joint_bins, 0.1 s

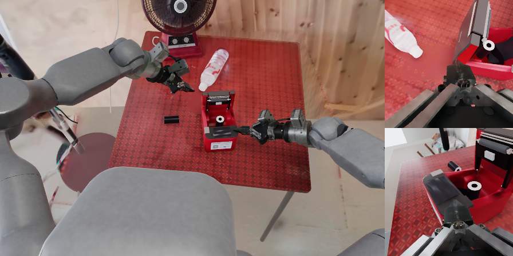R joints -149 -35 84 78 76 17 -43, 548 -122 106, 21 86 -46, 97 -24 0, 0. L joints -40 -60 87 -68 -79 21 35, 661 36 158, 26 -61 -75, -92 -40 0, 0. Camera -14 -44 1021, 52 6 -85, 11 -99 0

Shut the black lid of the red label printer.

128 128 128 128 128 128 128 0 130 122 127 133 126 129 126 0
